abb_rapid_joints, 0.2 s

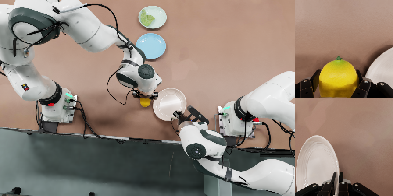R joints 38 -79 102 -153 59 117 116, -46 -196 69, 59 1 -81, -47 -81 -36, 10. L joints -49 27 -35 -132 29 150 -105, 40 13 21, -1 1 -100, -2 -100 -1, 68. Camera -282 -19 1026, 31 2 -95, 8 -100 1
T_ROB_R: MoveAbsJ [37.8,-79.2,101.7,-152.7,58.9,117.1,115.7], vmax, fine, tool0;
T_ROB_R: g_MoveTo 9.5;
T_ROB_L: MoveAbsJ [-48.9,27.0,-34.7,-131.8,28.9,150.4,-105.4], vmax, fine, tool0;
T_ROB_L: g_MoveTo 67.6;

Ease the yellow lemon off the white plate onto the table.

T_ROB_R: MoveAbsJ [44.4,-76.9,101.8,-158.5,62.4,117.8,116.7], vmax, fine, tool0;
T_ROB_R: g_MoveTo 0.3;
T_ROB_L: MoveAbsJ [-47.6,23.2,-35.3,-136.9,28.1,153.2,-106.2], vmax, fine, tool0;
T_ROB_L: g_MoveTo 67.1;
